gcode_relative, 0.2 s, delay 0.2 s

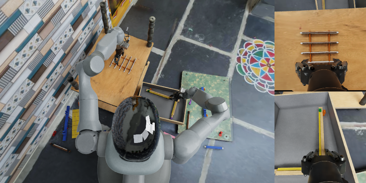R 482 -277 100, 12 48 -87, 97 -25 0, 20. L 661 185 386, 0 0 -100, -95 30 1, 96. Camera -41 0 1533, 36 2 -93, 9 -100 2

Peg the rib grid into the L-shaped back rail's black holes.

T1 G91 G1 X0.0 Y0.0 Z0.0 A0.0 B0.0 C0.0 S0.0
T2 G91 G1 X0.2 Y-0.6 Z-5.7 A0.0 B0.0 C0.0 S96.6
